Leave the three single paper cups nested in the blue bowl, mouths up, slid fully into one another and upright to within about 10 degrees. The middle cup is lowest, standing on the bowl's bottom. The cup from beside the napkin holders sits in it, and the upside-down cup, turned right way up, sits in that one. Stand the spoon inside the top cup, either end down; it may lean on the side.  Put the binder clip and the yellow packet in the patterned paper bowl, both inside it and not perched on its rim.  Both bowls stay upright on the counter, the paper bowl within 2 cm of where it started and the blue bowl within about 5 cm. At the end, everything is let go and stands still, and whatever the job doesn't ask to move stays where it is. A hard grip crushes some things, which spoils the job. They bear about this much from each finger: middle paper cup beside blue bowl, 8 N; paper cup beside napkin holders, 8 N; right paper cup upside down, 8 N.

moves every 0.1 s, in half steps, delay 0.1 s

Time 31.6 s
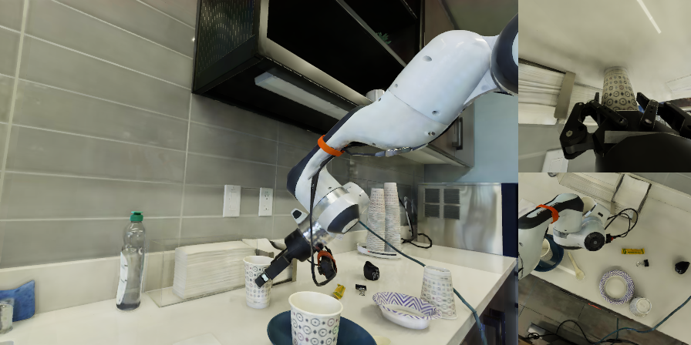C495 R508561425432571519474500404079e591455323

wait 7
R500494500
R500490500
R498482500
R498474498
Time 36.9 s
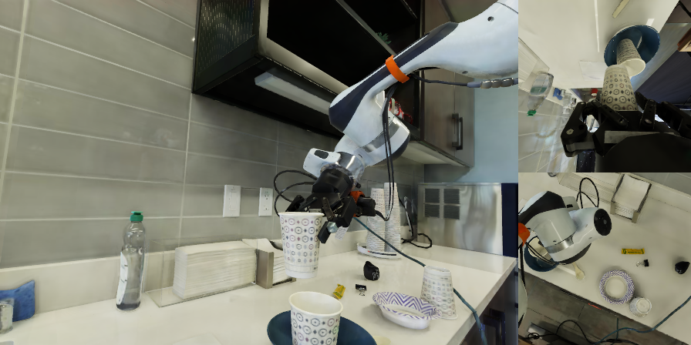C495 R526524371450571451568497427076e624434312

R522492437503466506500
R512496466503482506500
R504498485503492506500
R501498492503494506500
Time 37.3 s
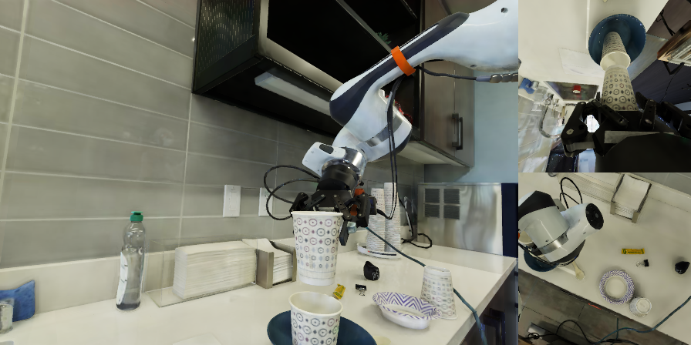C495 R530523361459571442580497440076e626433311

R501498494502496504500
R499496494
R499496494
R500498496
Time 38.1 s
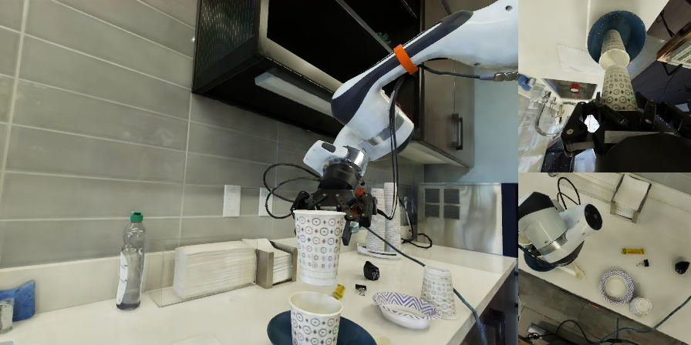C495 R530522359460570442582499443076e627433310

R497502504
R497502504
R498502502
hold
hold
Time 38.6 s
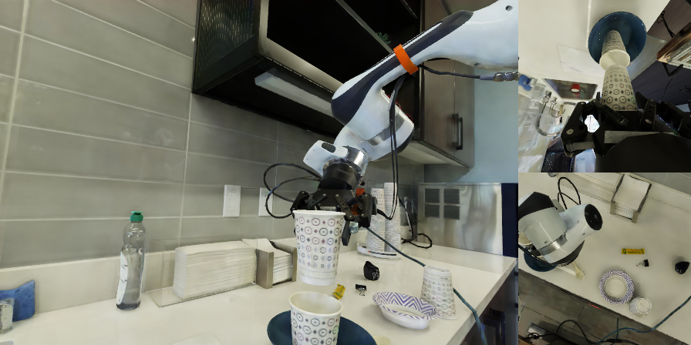C495 R530522360459571442582500442076e627433310

hold
R498506500
R498512498
R498530498
R498544498
R498558500
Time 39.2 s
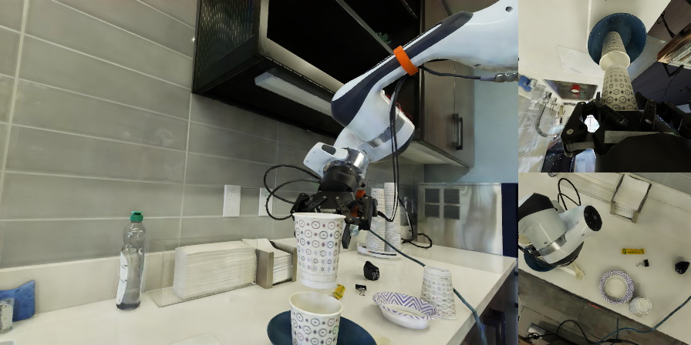C495 R530523360459571443581500442076e627433310

R494566503
R492570503
R488570503
R487564506497502504500
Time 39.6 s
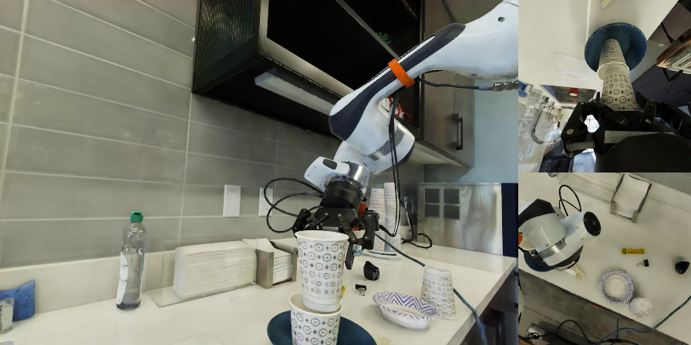C495 R532533359461572443582499443076e625434311

R485560506497502504500
R485550506497504504500
R485542506497504504500
R485530506497504504500
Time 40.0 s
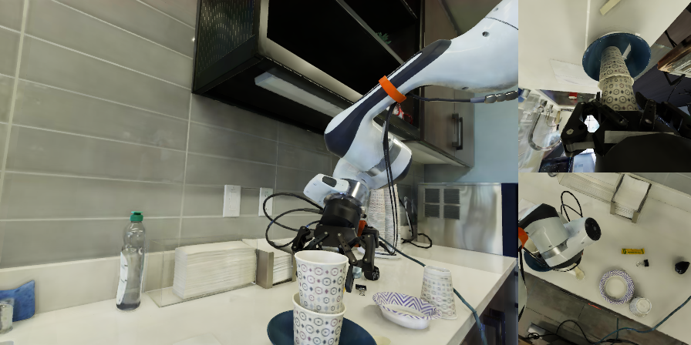C495 R532541359461572443582499443076e621435312

R485522506497502504500
R485514506497502504500
R485508506497502504500
R485504506497504504500
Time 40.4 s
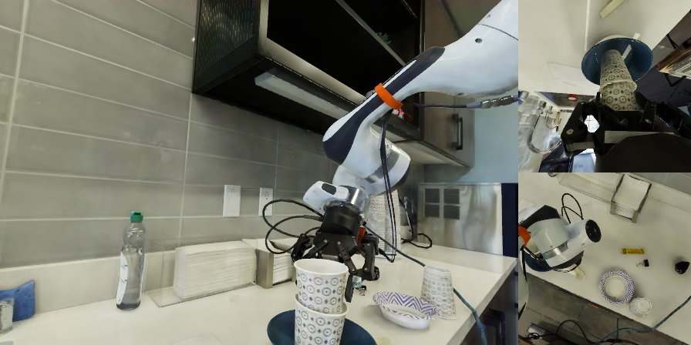C495 R532544359461572443582499443076e619436313

R485502506497504504500
R485502506497504504500
R485502506499504504500
R489504505
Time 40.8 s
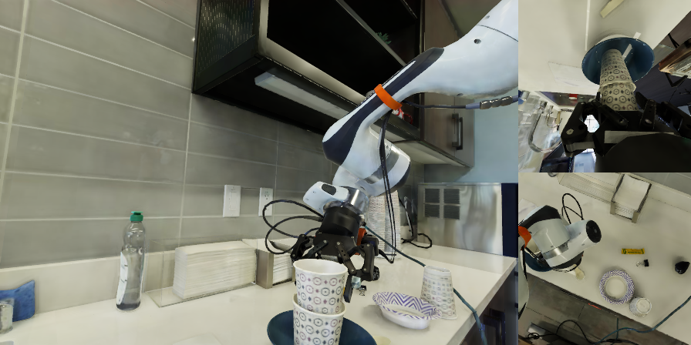C495 R531545359460571442582499443076e619436313

R491504505
R495502505
R497500504
R497498504
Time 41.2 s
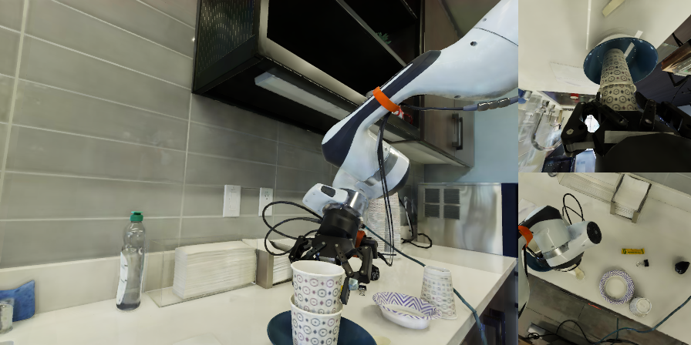C495 R530545359459571443581500442076e618436313

R497496504
R498496502
hold
hold
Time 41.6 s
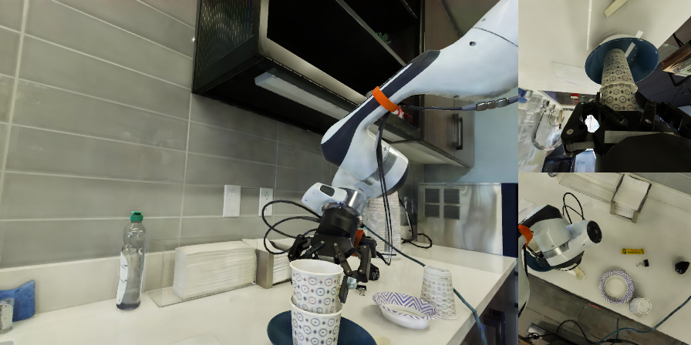C495 R530545360459571443581500442076e618436314

hold
R502500498498500500506
R502500498498500500506
R502500498498500500505
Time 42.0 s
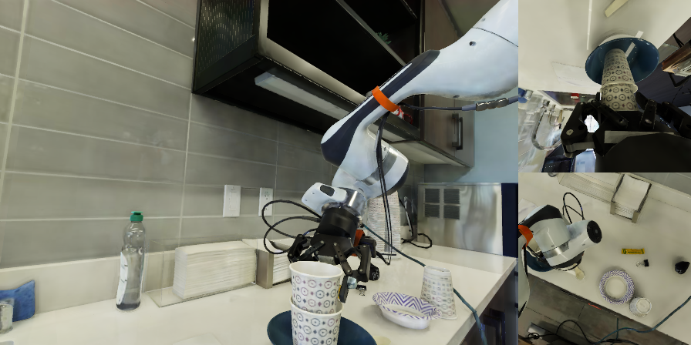C495 R530545360459571443581500442078e618436314

hold
hold
hold
hold
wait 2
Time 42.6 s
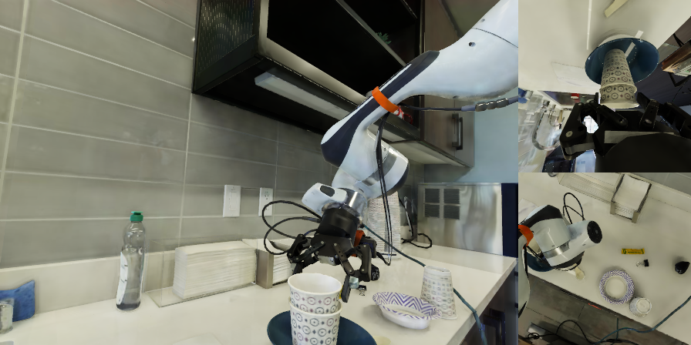C495 R530545360459571443581500441083e617436314

hold
R502498504509498493500
R505498507519498488500
R510496513532498478500
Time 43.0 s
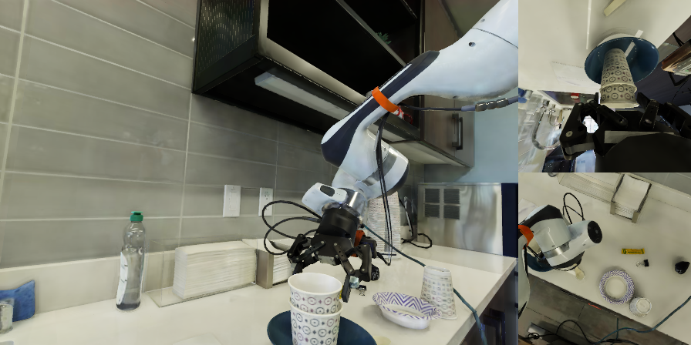C495 R530545360459571443581500442083e618436313

R512494515542500469500
R512488513548502466500
R513486510552504465500
R520488514545504472500
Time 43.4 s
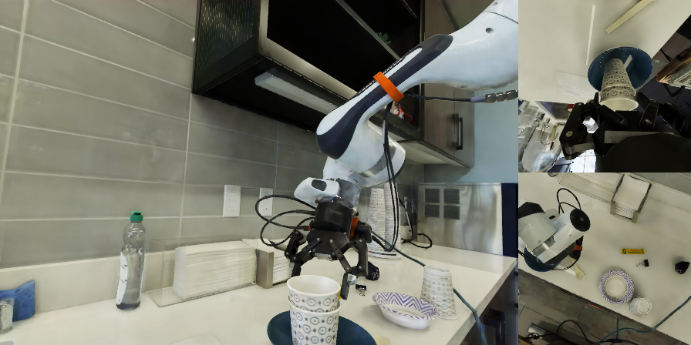C495 R531546363471585456583499444083e620435311

R526490517539504477500
R531492520534504482500
R531492526532506482500
R527492521528504484500
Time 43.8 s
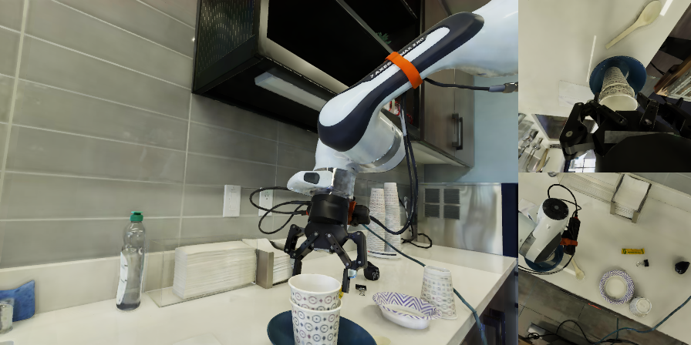C495 R533545366483594472583498444083e623434308

R522490515527504489500
R520488516519504494500
R521484520514504498500
R537478542510502501500
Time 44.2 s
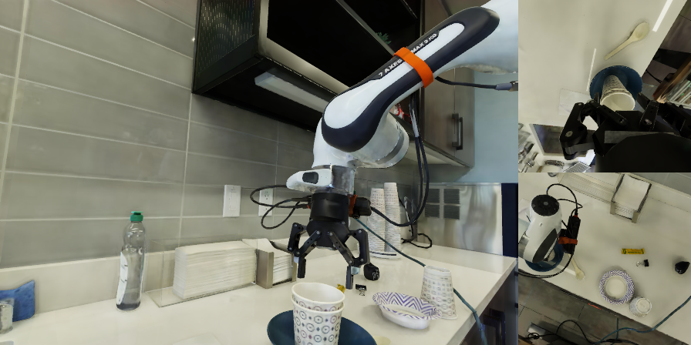C495 R536545369490598480582497443083e624433308

R555472568510502501500
R575484604510496499500
R586494628512490499500
R592508644512484497500
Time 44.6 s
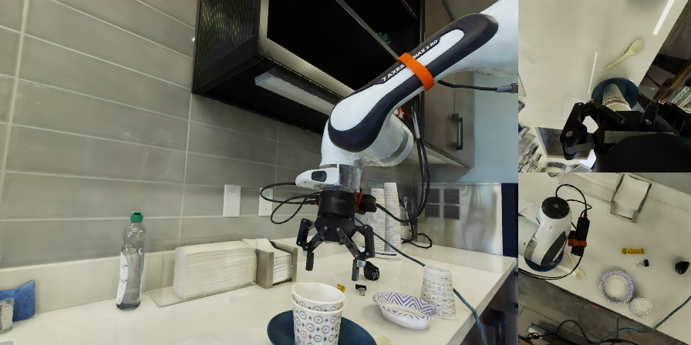C495 R541544377489598483582499442083e626433308

R592522654513482492500
R586530659513480490500
R582534659513480490500
R578532660513480490500
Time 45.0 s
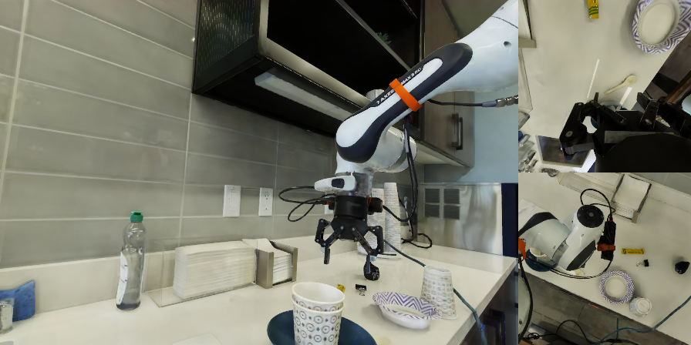C495 R558546400491599487586501448083e623435314

R574532660511480493500
R572530660511480493500
R572530662511480493500
R574530662511480493500
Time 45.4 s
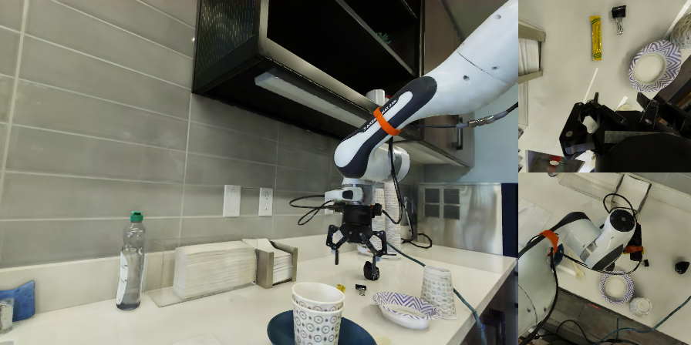C495 R572551423495600492590501456083e615441324

R572528662509480493500
R568528661509482495500
R564526657509482495500
R546522629507484495500
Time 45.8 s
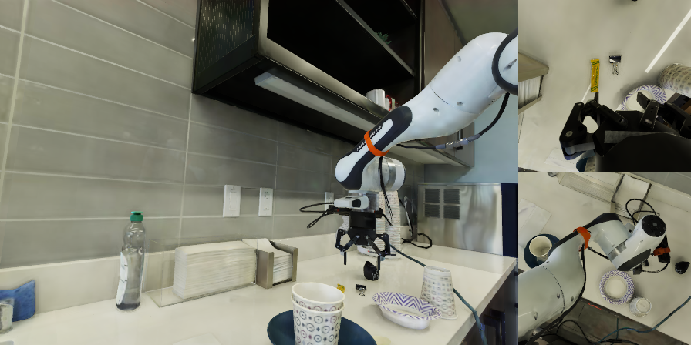C495 R585556445498600497593500464083e611450336

R529514601506488497500
R506504564504490498500e507536543
R491496537504494500500e507518525
R486490520
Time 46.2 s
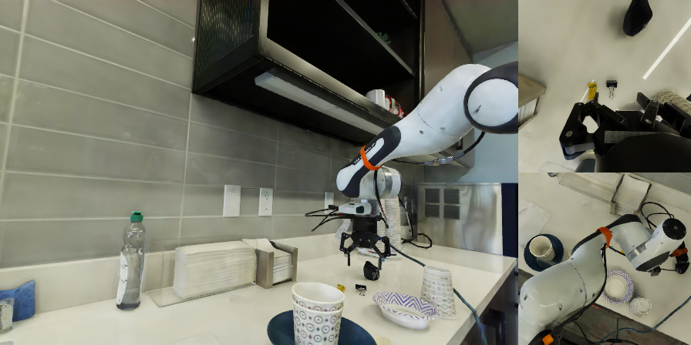C495 R592560458500600499595500468083e610457345

R493486511
R497484508503496496500
R499486508503496496500
R499488506
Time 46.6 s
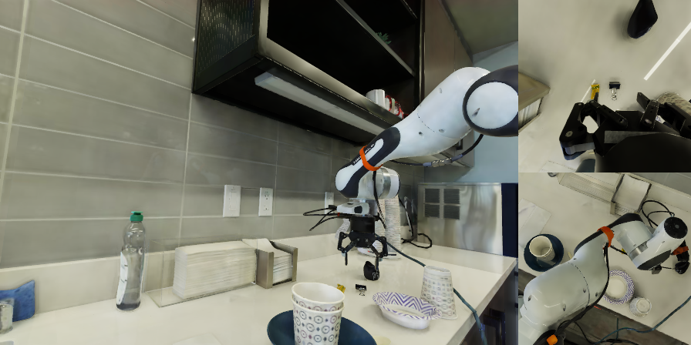C495 R591560460499600499595501470083e611458347

R500492502
R502496500
hold
hold
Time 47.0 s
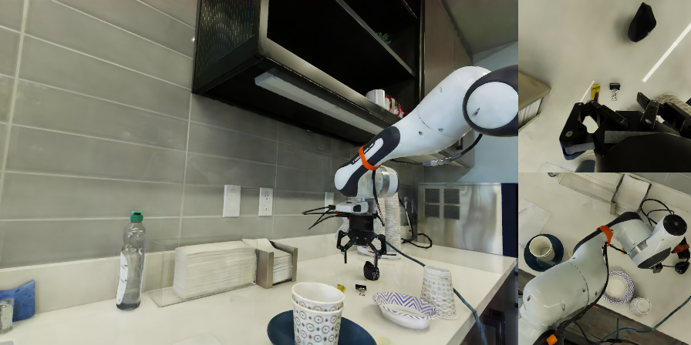C495 R591559460500600500596500471083e611458347

hold
hold
R498498496
hold
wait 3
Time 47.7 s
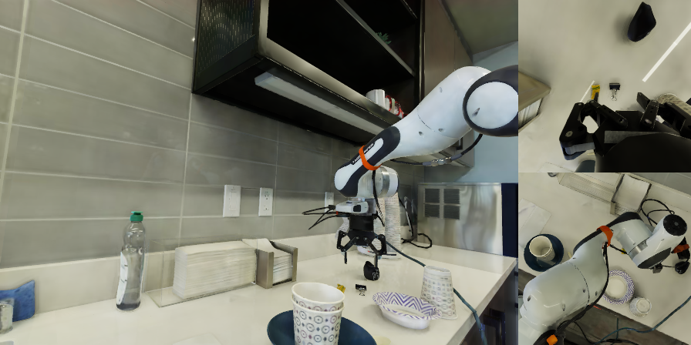C495 R591559460500600500596500471083e611458347

hold
R502518498500500500467
R504540498500498500467
R504564498500498500469
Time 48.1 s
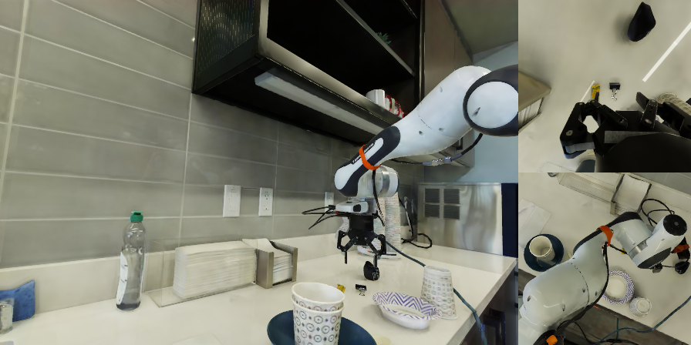C495 R590559460500600500596500470075e611458347

R506582501500496500479
R505586507502496500488e509524527
R503580512e514524529
R504566514
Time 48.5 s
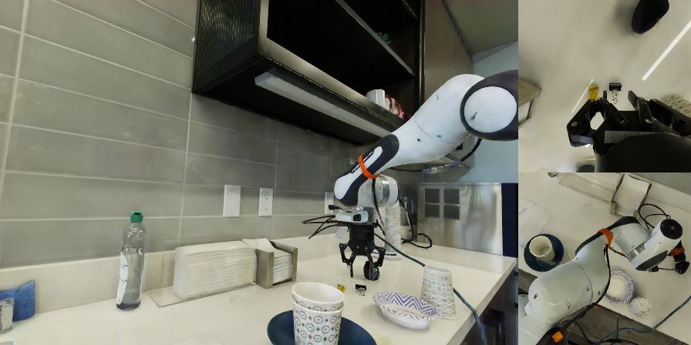C495 R591568458501600498596499471049e611460348

R506552513
R503536512
R501528512
R501520510506500499460
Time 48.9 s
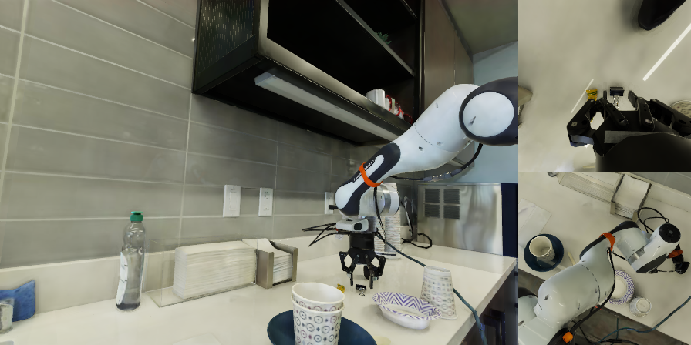C495 R591573459500600498596499472049e613462351

R503518512506500499460
R505518509504500500460
R505518509504500500462
R505518507504500500469
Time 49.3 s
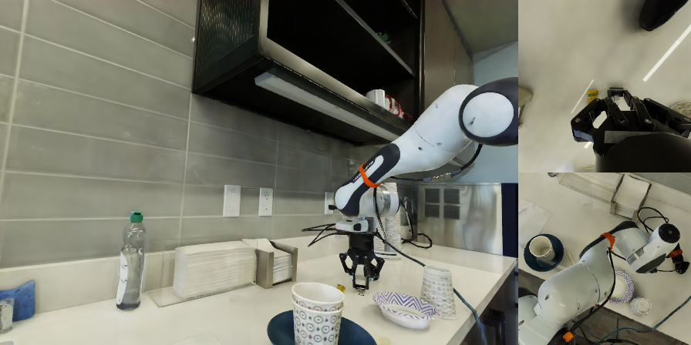C495 R591573459500600499596500472031e613462351

R505518505502500500469
R504518503502500500469
R504518501
R504518501
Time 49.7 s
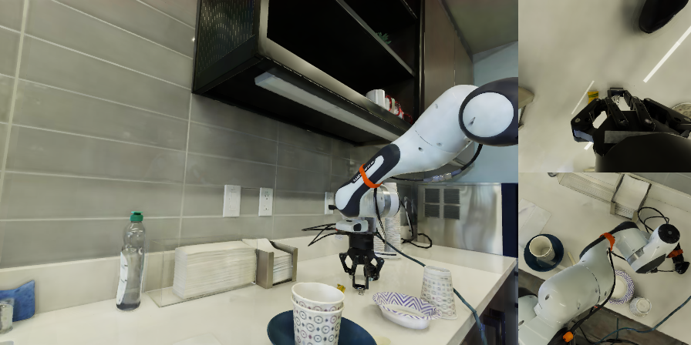C495 R591573460500600500596500472031e613462351

R504518500
R504518500
R504508498
R504496498
R504460498500514498490e519482494
R504422498500528498490e522470483
R509396473498556500490
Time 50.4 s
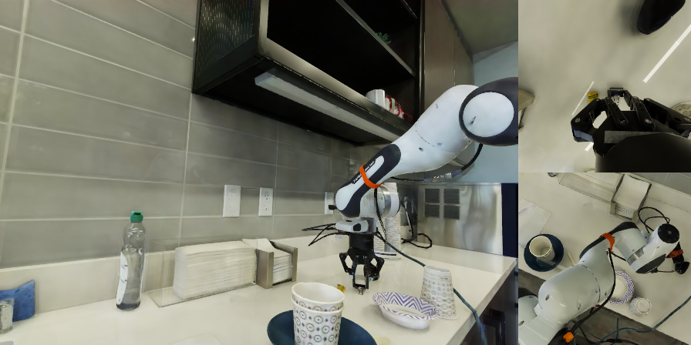C495 R591573460500600500596500471031e613462351

R511376444498578502490
R525398390496592502490
R537430340496600502490
R544462303494602503490
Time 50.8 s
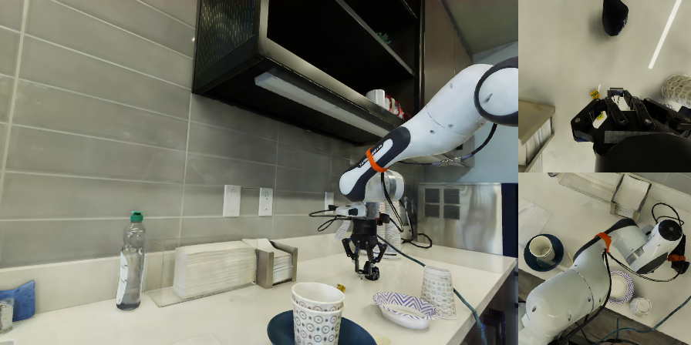C495 R593560456501600502577500436031e616454344

R548478286498604502490
R547496291499604504490
R542508301501604506490
R528536353501586506490
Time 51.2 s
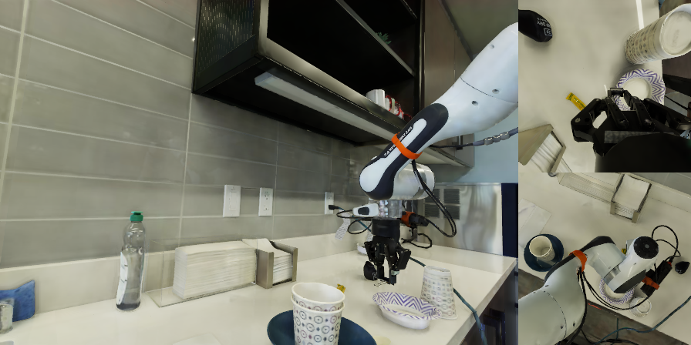C495 R599559434503600500540499408031e621442329

R517560405503568506490
R508562451503542506490
R505554479500526504490
R500534496500514504490
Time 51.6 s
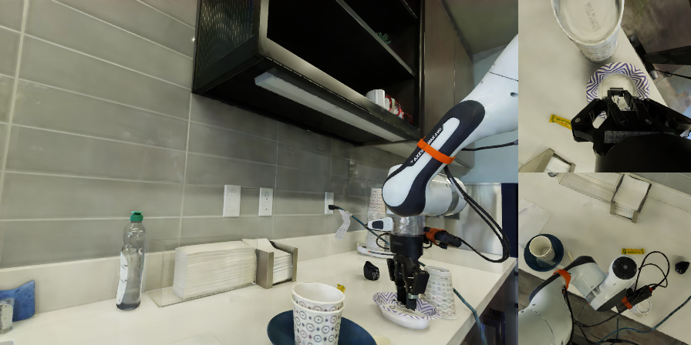C495 R603569416502600500503500400031e627437321

R497520504500508504490
R493508509500506504490
R493500507500506504490
R493498507500504504490
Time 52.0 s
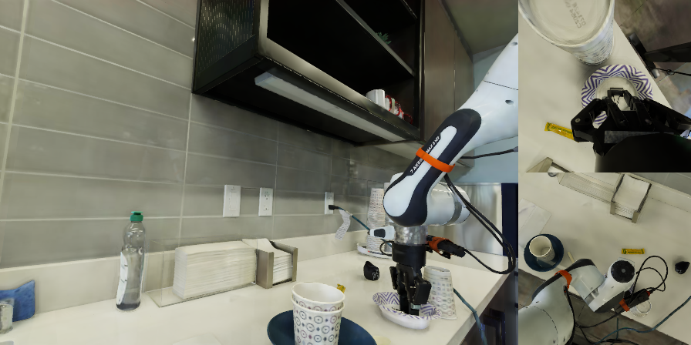C495 R603573415502600500499500400031e625438323

R493498507
R493498505
R493498505
R495498505
R497496504
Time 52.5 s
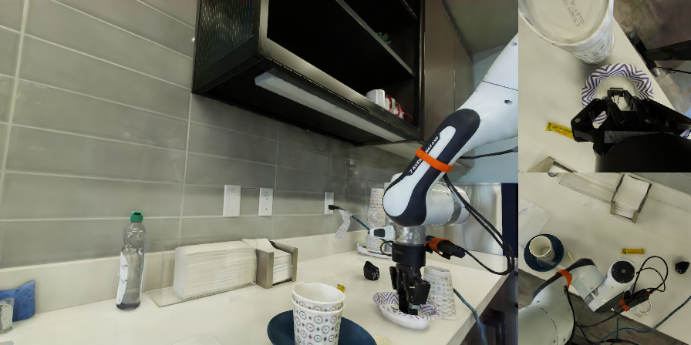C495 R603573415501600500498500400031e625438323

R499496504
R500496504
R500496504
R500498504
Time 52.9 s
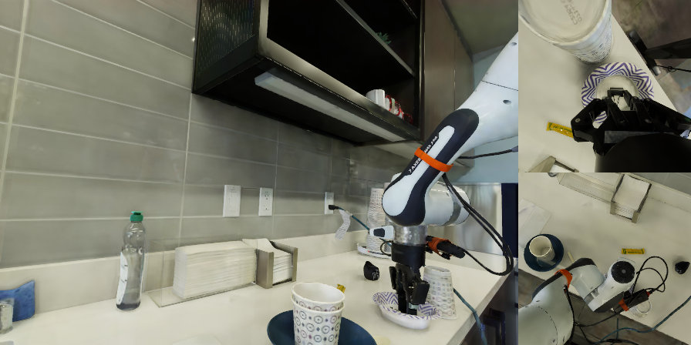C495 R602573415500600500497500400031e625438323

R500498504
hold
hold
hold
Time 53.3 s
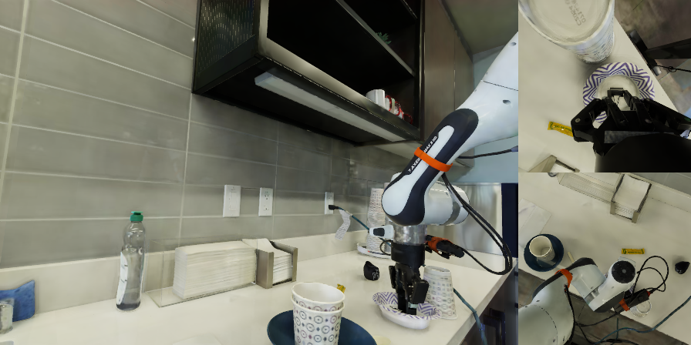C495 R602573416500600501497501400031e625438323

hold
R502500498498500500514
R502500498498500500508
R502498498498500500508
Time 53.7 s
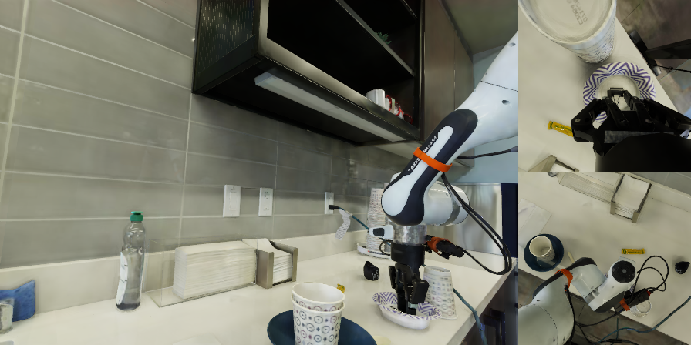C495 R602573416500600501498501400033e625438323

hold
hold
hold
hold
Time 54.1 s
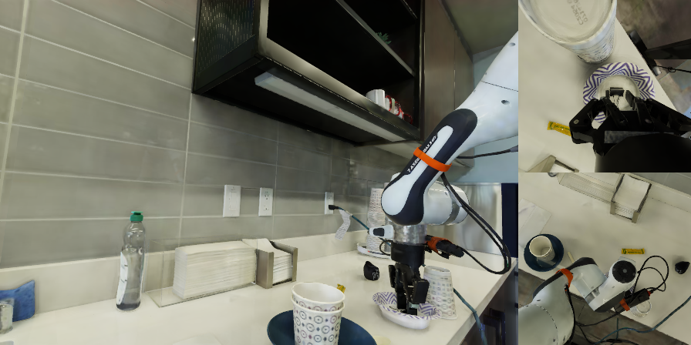C495 R602573416500600500498500400038e625438323

hold
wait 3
R500484500
R498470500
R498456500
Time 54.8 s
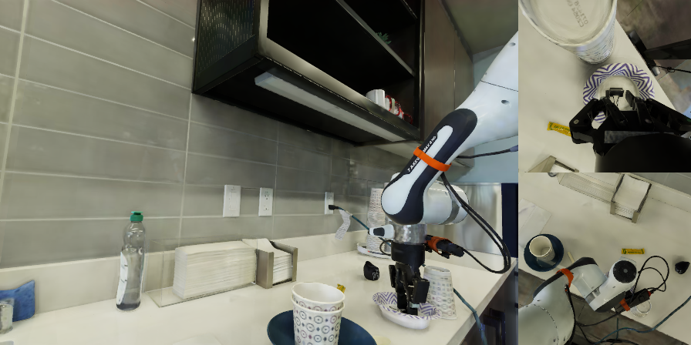C495 R602572416500600499498499400038e625438323

R500444498
R503436496
R505432493
R493408507502488498500
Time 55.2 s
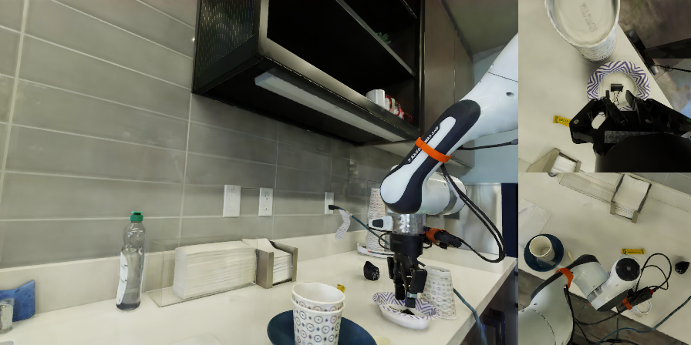C495 R602566417499600499499499400038e627436321

R479384523503474496500
R454388554503450496500
R433404577504428498500
R421442594503414496500
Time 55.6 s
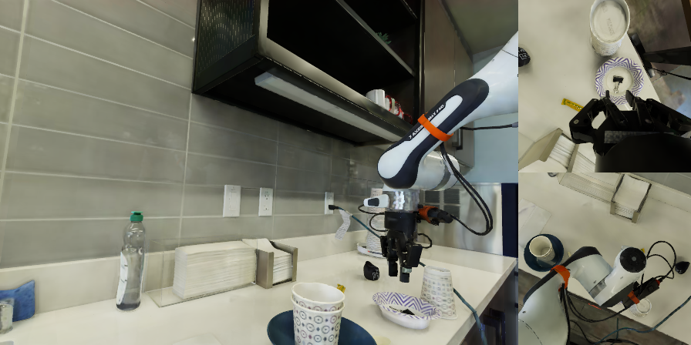C495 R598551421498600499514499401038e629435319

R414476605501408494500
R409514614501408494511
R408536622499406494511
R414568621499410494508
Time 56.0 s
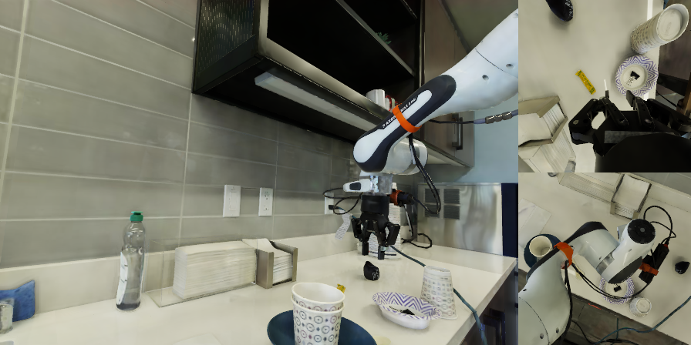C495 R587543432498600501552501414041e624438323

R418590619500414496500
R433588597500434496500
R449578575500450498500
R468548548500472498500
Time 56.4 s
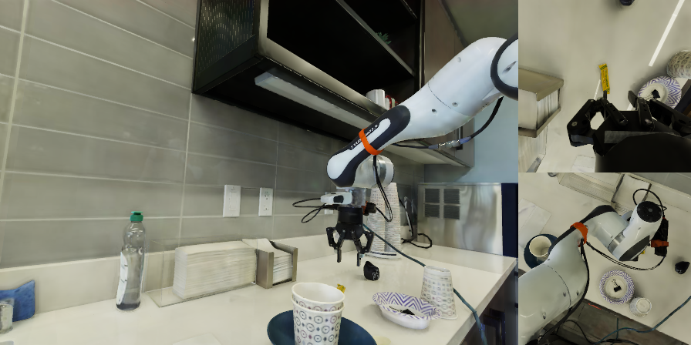C495 R575554448500600500585500447049e612451339

R480522531500486500500
R488504518500494500500
R491498509
R493498505
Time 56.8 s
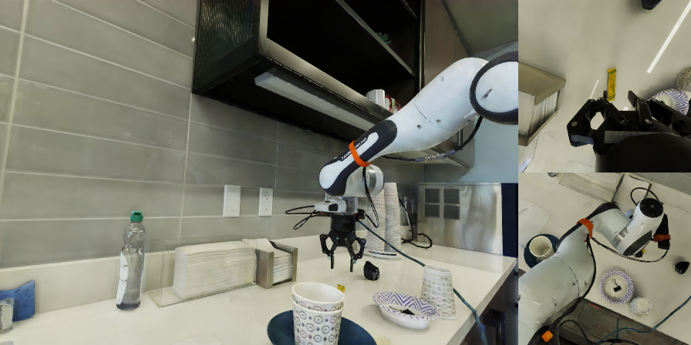C495 R573559452501600500589499455049e609456344

R492502503
R494506503
R496506502
R500504502
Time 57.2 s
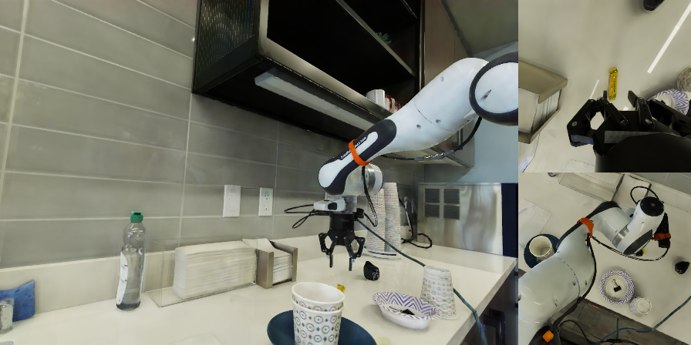C495 R572558453500600500590500456049e609457344

hold
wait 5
R500520498
R498538498500498500500
R498562498
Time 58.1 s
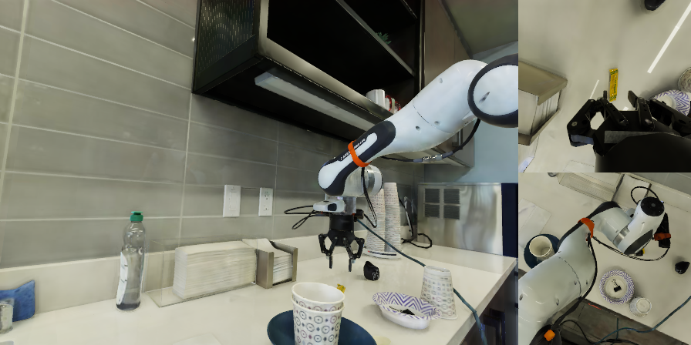C495 R572559453501600500590499456049e609458345

R498578500
R499578504
R500572504
R500556502
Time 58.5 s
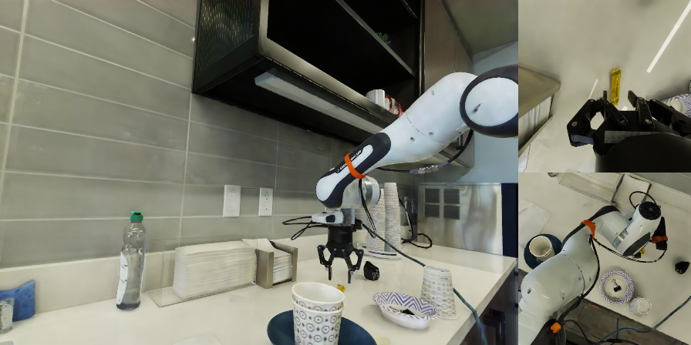C495 R572569453502600498590498456049e608461347

R500542502504496503500
R500526500504496503500
R502514500504496503500
R502506500
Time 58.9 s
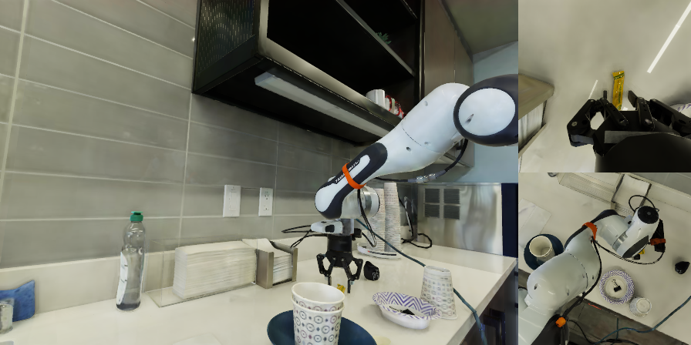C495 R572575453502600498590498456049e607464349

hold
R502504498502498504460
R500504498502498504460
R501504496502498504460
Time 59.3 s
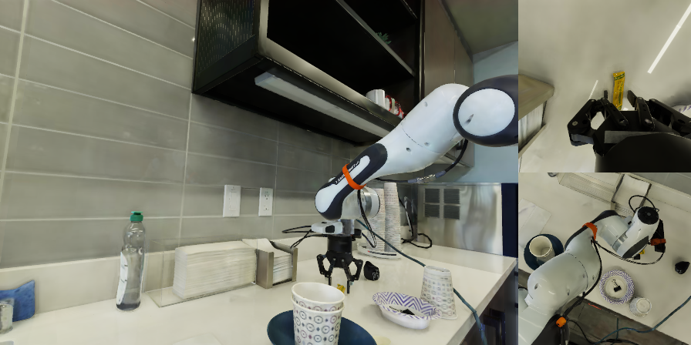C495 R572575453501600499590499456041e607464349

R501500496502498502463
R503500494500500500472
R503500492500500500474
R503500494498500500474
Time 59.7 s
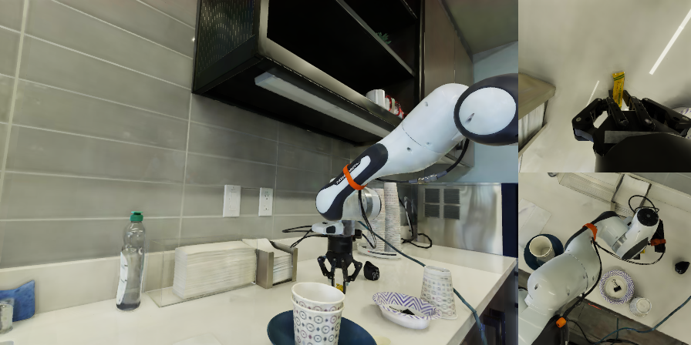C495 R571576454500600500590500457025e607463349

R503500494498500500474
R501500496
hold
hold
